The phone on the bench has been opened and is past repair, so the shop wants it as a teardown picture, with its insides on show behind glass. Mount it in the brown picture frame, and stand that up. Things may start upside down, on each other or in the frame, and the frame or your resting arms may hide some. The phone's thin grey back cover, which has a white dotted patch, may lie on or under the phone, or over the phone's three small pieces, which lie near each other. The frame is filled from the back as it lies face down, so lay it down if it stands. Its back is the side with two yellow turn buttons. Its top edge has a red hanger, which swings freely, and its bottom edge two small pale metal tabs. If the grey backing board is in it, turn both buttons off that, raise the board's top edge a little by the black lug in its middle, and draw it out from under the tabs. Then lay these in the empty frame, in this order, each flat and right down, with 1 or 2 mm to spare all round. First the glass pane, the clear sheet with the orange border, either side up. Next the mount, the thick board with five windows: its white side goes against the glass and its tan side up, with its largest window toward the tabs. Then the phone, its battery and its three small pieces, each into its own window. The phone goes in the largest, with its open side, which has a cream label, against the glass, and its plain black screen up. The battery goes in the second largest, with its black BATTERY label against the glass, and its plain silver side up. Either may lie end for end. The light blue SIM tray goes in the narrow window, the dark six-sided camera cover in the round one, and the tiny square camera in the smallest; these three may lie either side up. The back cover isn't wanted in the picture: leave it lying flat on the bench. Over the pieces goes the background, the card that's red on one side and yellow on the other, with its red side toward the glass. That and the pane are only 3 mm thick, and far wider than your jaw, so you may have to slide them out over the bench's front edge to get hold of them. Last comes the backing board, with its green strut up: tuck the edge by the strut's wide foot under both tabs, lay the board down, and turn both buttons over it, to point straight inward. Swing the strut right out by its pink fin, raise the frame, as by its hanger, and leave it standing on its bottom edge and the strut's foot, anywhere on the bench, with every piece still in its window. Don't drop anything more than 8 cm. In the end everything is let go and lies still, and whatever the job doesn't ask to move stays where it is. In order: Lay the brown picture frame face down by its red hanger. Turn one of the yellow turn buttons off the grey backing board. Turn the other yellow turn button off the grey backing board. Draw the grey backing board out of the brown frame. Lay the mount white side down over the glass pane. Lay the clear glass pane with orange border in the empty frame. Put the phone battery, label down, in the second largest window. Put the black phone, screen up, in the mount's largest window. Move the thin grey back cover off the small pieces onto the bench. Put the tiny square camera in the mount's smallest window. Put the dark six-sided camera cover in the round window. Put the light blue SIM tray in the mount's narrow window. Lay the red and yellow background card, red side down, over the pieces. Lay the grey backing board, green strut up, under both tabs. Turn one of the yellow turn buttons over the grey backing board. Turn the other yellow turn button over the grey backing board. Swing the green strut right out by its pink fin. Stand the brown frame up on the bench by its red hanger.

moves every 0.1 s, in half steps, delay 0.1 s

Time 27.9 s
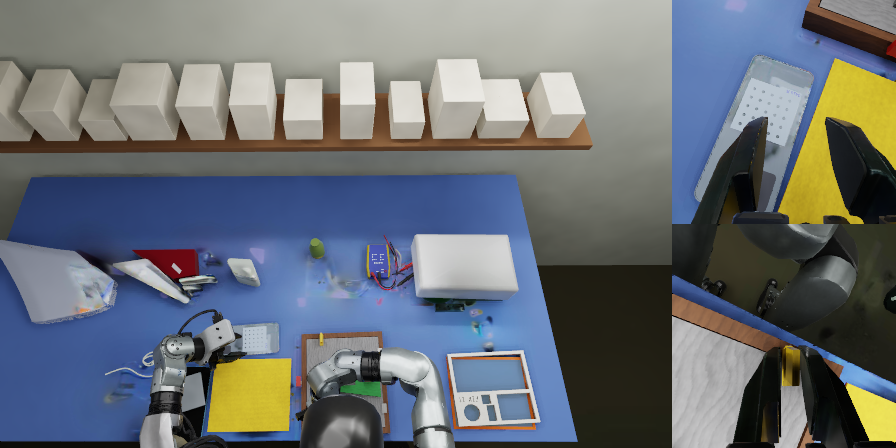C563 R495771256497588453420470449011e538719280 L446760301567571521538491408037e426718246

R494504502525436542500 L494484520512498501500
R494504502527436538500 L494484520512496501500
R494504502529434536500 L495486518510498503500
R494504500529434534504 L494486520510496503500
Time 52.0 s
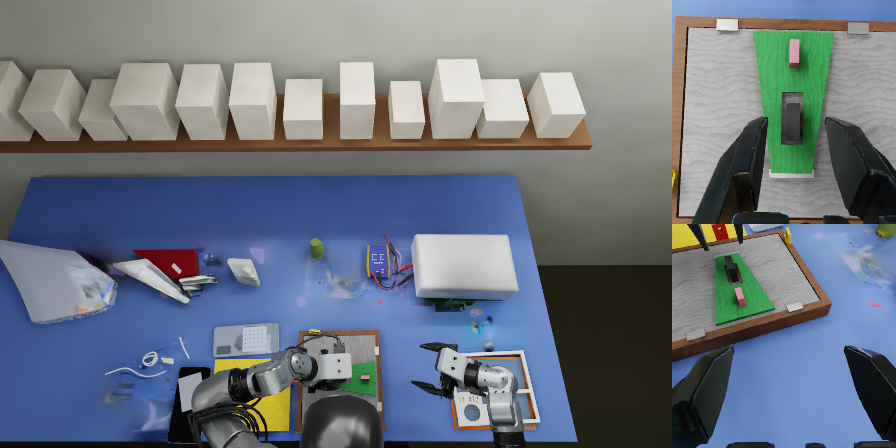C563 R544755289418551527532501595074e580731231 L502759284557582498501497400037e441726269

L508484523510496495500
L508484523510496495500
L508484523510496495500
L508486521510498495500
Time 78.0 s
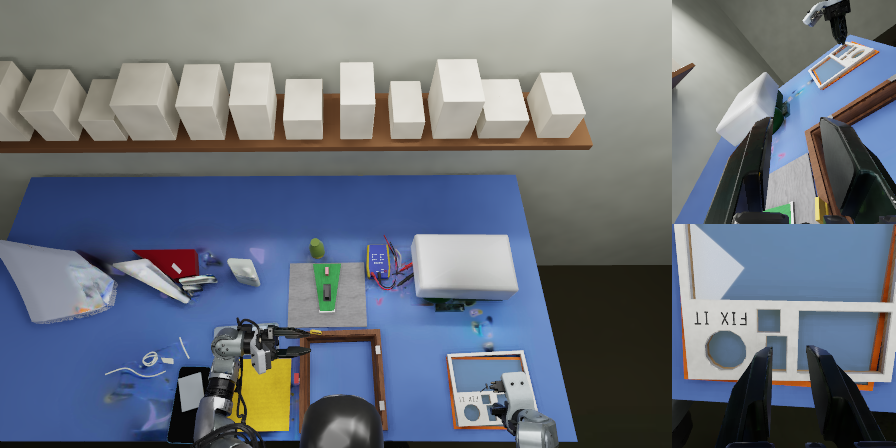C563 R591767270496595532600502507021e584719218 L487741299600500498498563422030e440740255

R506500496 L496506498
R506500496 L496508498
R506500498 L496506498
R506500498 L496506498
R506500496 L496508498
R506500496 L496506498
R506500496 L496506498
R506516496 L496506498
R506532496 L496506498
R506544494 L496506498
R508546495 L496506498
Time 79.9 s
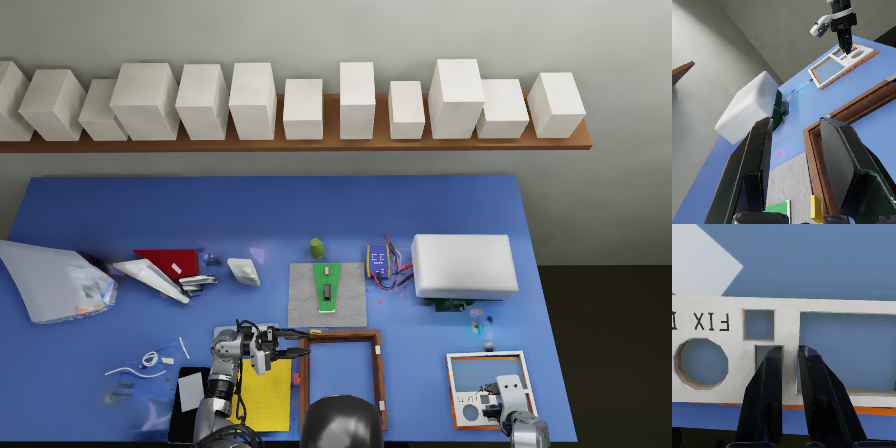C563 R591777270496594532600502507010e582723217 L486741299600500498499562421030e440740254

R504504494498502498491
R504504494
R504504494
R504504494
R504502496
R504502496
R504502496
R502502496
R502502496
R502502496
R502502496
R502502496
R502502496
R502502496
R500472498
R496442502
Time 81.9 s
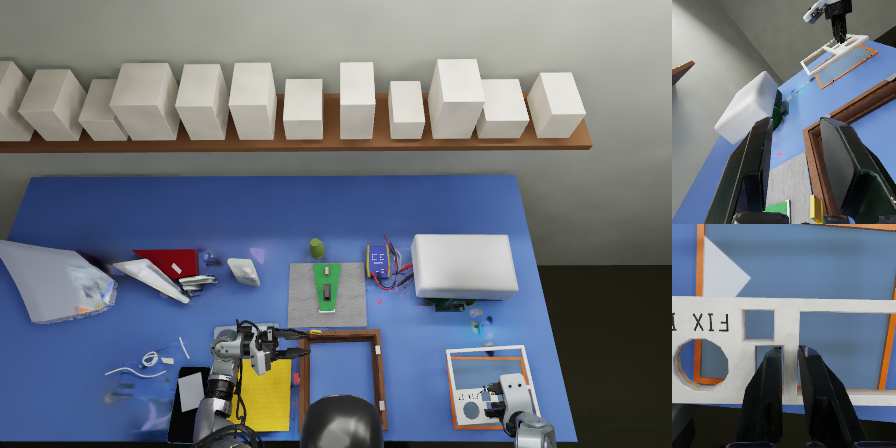C563 R585763273488589544599507513010e582721215 L486742299600500498498562421030e439740255

R412402545550470534491
R411406535547470536491
R414416527541470541491 L500496504
R416426522539470545491 L498496504
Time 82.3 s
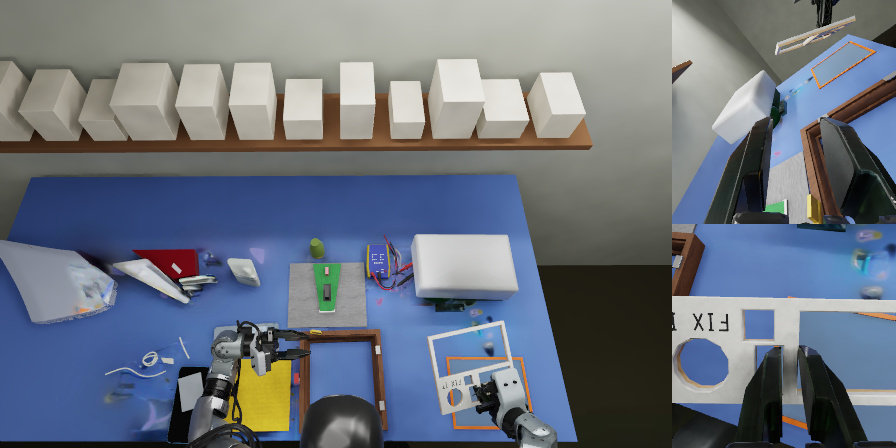C563 R571748280464570562593521531010e580723213 L486742298600500498498561421030e438738255

R421440514532468549491e492516501 L498496502
R425450510528468550491e492518503 Le493486508
R423458510526464550491 Le493486508
R419464510524462552491
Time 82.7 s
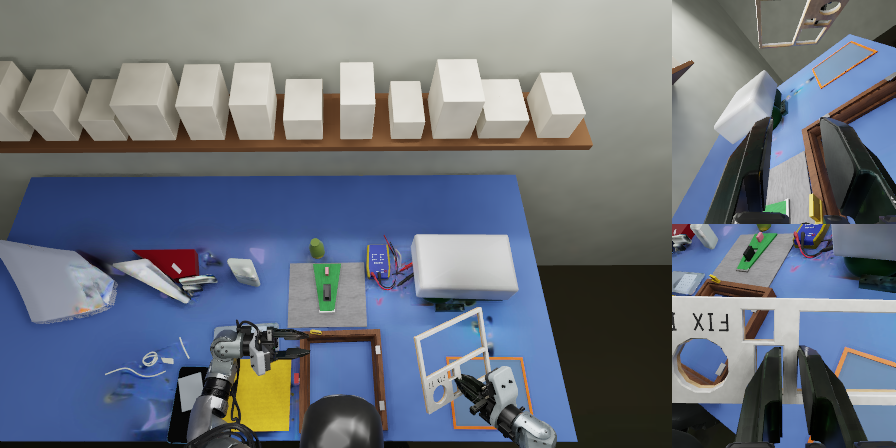C563 R559740282437545563578538550010e578728214 L486741299600501498498562421030e438737255

R415470510522462550491
R413472509522460550491
R405472507520460552491 L516496503
R401472506518460552491 L530496502
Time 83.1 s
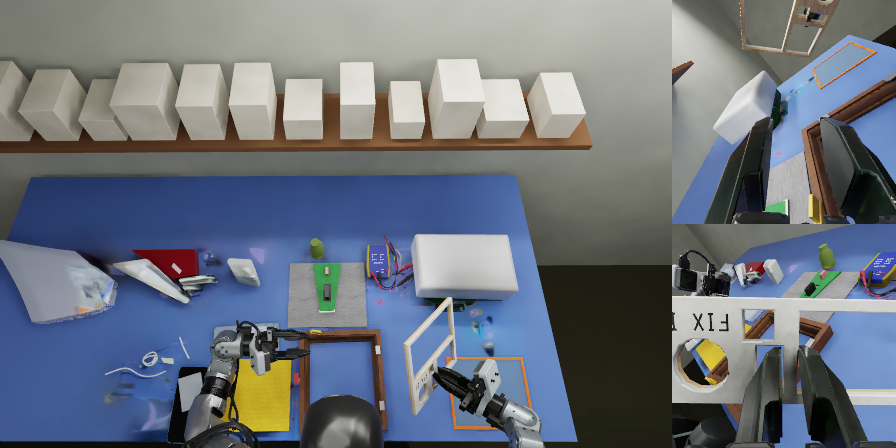C563 R546735284416517552553549569010e575735220 L486741299600499499500561421030e437736256

R393476508510460553491 L544496499
R387478509504460554491 L546498498
R381494509488462551491 L548496498
R379510509474466548491 L548496498
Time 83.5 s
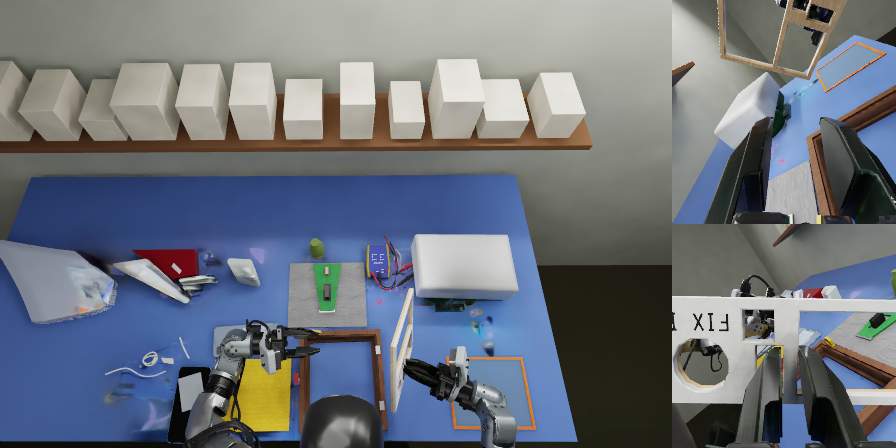C563 R528733287407489535522558578010e569743228 L493740299600500499500562421030e438736256

R388526499463468535491 L548496498
R396532494460472527491 L546498498
R431520491475480516491 L532498496
R457504491489486511491 L516500497
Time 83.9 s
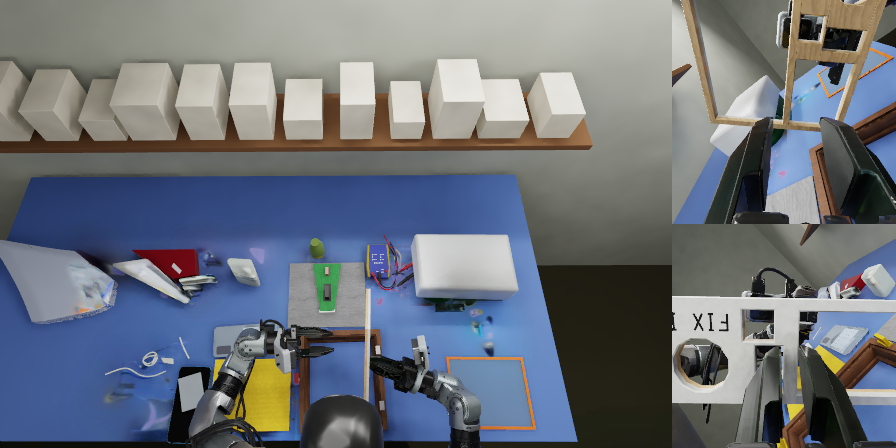C563 R512739288406481527503576565010e563748234 L500740299600500499499562421030e439737257

R481492492502492506491 L506500498
R486488495504494504491 L504500498
R490486495504496504491 L504498498
R490486495506496504491 L504498498
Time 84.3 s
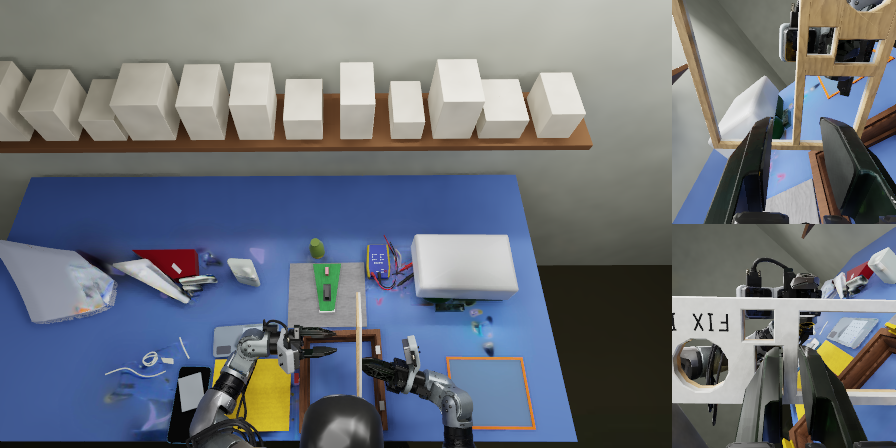C563 R511740288405481526502577563010e561748235 L500740299600500499499561421030e439737258

R490484493506494506491 L504498498
R490484493506494506491 L504498498
R490482493506494506491 L504500498
R490484493506494506491
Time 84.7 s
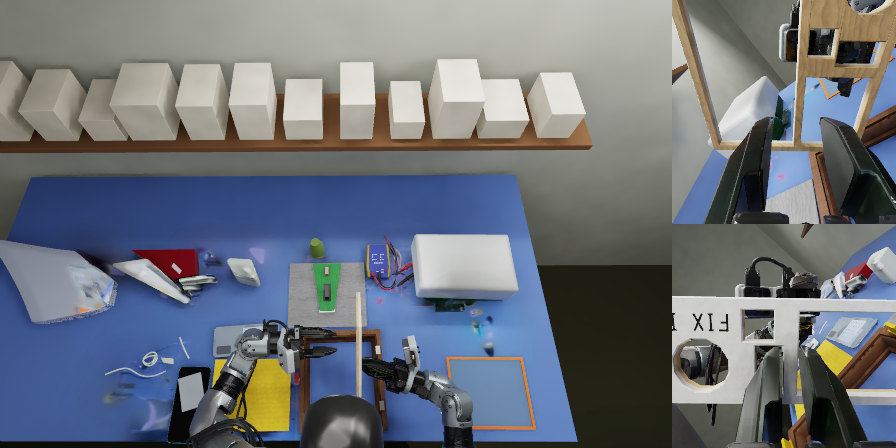C563 R511740288405481526502577563010e561748235 L501740299600500499499561421030e439737258

R490484493506496506491
R490484495506496506491
R490484495504494506491
R492484493504494504491
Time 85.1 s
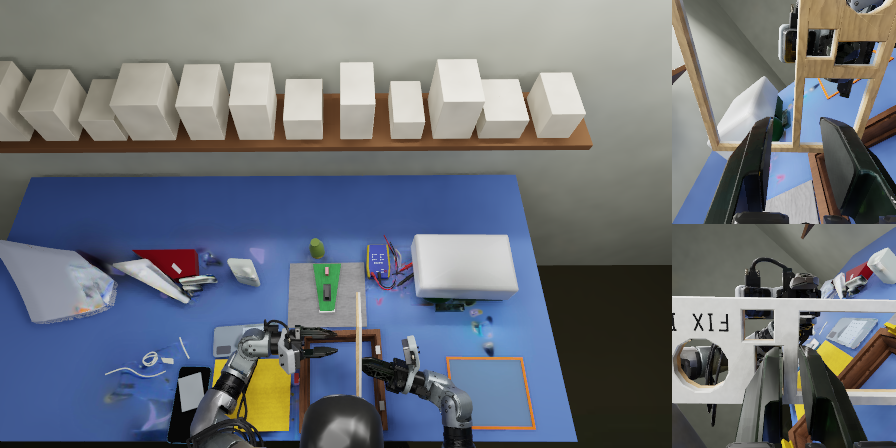C563 R511740288405481526502577564010e561748234 L501740299600500498499562421030e439737258

R492484493504494504491
R492484493506496506491
R492482493506496506491
R492482495506496506491
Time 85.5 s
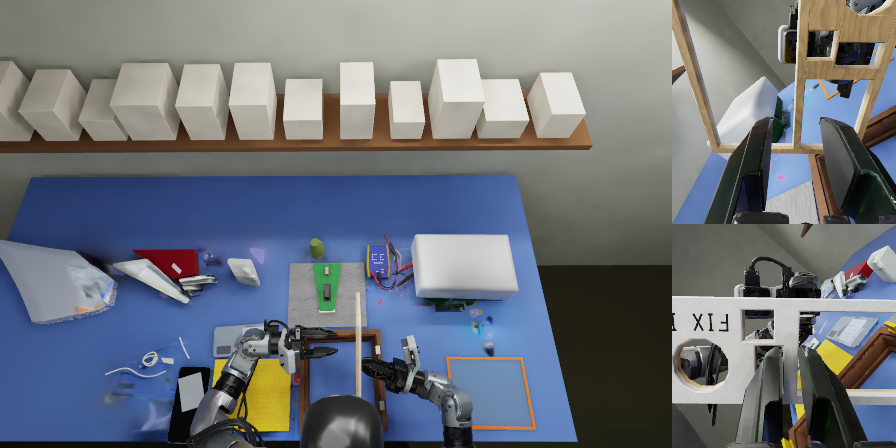C563 R511740288405481526502577563010e561748235 L501740299600500498499562421030e439737258

R492482493506494506491
R492482493506494506491
R492482493506494506491 L518502499498502496500
R492482495506494506491 L536504499496504494500
R492482495506496506491 L548508500496506496500
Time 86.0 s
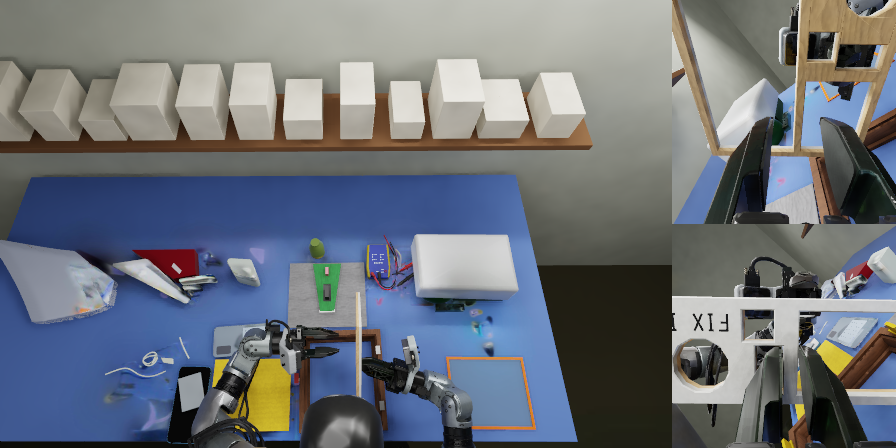C563 R511740288405481525501577564010e561748235 L504739299600497497499562421030e441738259

R492486495504496504491 L546514500496504500500
R494488496504496504491 L540512499
R494488496504496504491 L534510499
R494488496504496504491 L522506500
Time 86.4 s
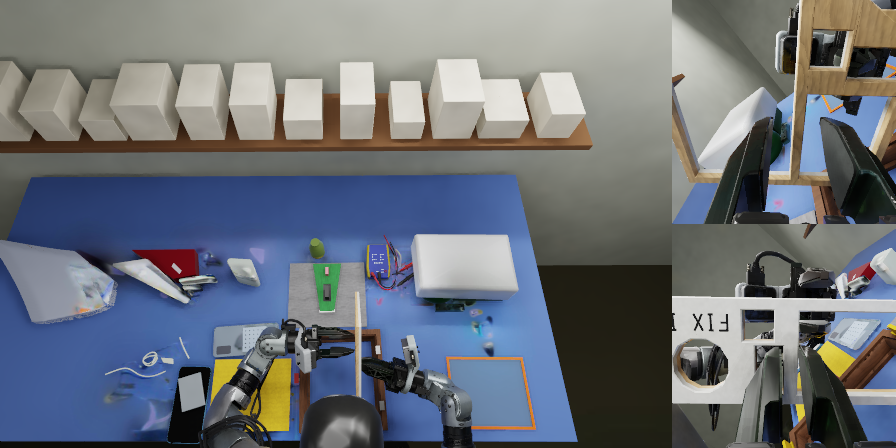C563 R510739288405480525501577564010e561748235 L511741299600496496499561421030e445740261

R494488496504496504491 L512504497
R494488496504496504491 L504504498
R494488496 L502502496
R496490496
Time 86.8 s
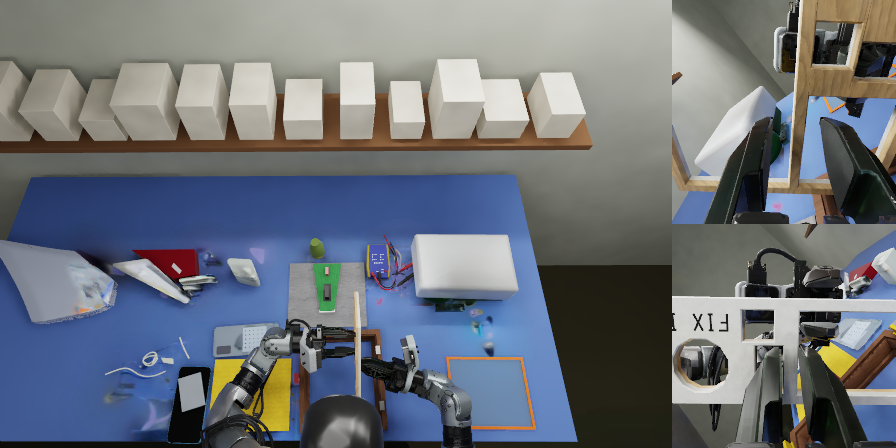C563 R510739288405479524500576565010e561748235 L512741299600497496499561421030e445741261

R498492496
R498496498
hold
hold
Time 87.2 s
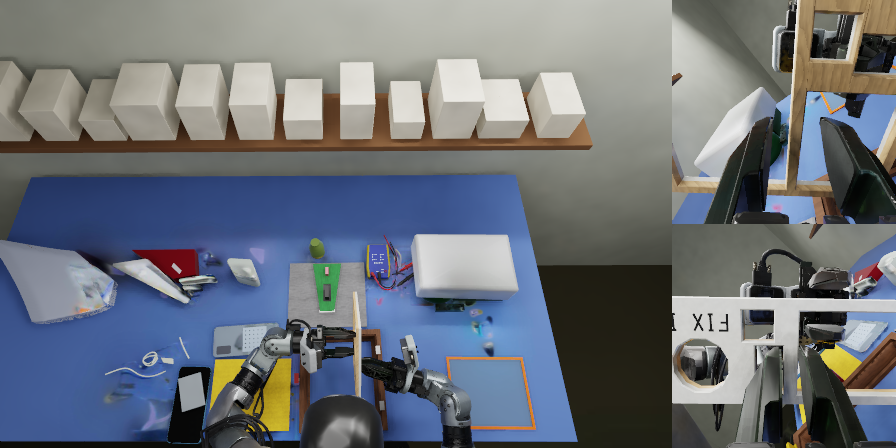C563 R510738287405478523498576565010e561748235 L513741299600497495498561421030e445741261

hold
hold
L496498500500498500492
L494496500502498502492
L492492499504496504491
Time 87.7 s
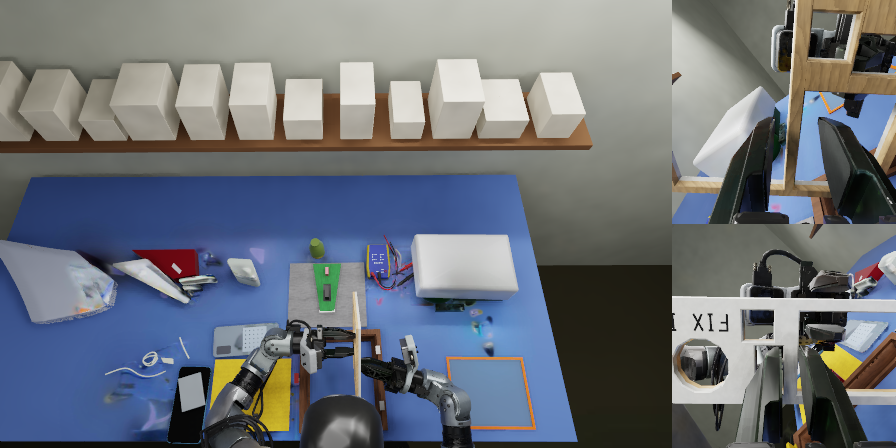C563 R510738287405478523498576565010e561748235 L512741298600497496498561421023e444740261

L492490499504496504495
L494492500
L498494502
L500496502500498498482
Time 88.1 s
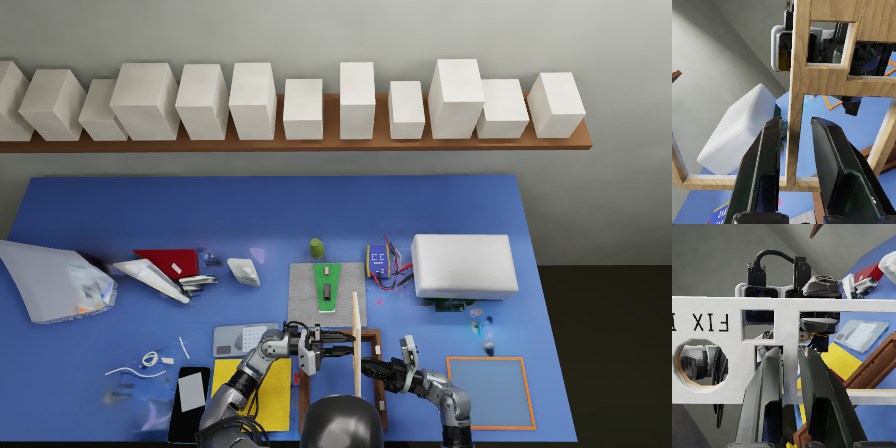C563 R510738287405478523498576565010e561748235 L511740298600500497498562421019e443739260

L500498502500498498482
L500498500500500500493
L500500500500500500493
L500500500500500500493
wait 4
R502500500500502500514
R502500500500500500511
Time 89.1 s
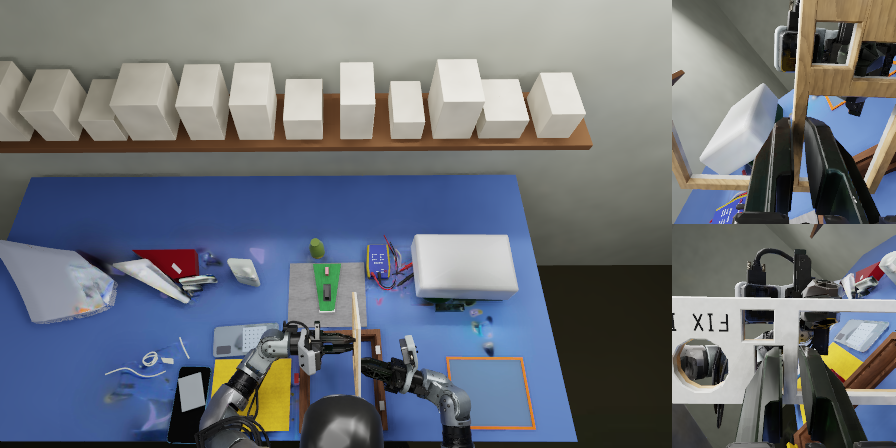C563 R510738287405478523498576565011e561748235 L511740299600499498499562421008e443739260

R500500500498500500508
hold
hold
hold
